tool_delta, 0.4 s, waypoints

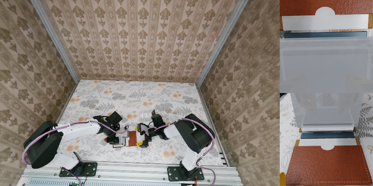R -8 812 312, -90 43 -8, -9 1 100, 92. L -137 810 300, 26 97 2, 8 0 -100, 41. Camera 837, 1 76 65, 100 -1 0

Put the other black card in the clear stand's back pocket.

R500500500500500500501 L519500513499502500501
